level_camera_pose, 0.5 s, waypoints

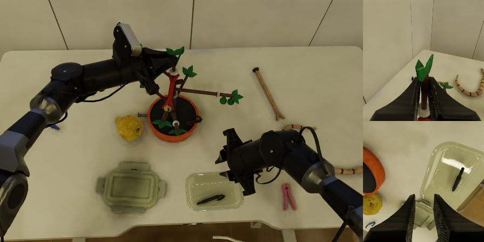R 119 730 301, -34 92 20, 30 31 -90, 22. L -8 572 488, 88 17 43, 44 -2 -90, 9. Camera 855, 2 86 50, 100 -3 0
R530683325466592520530531410022 L498643372588517543544498410009

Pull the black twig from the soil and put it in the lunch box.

R532673343465561571560573466029 L498643372588517543544498410003
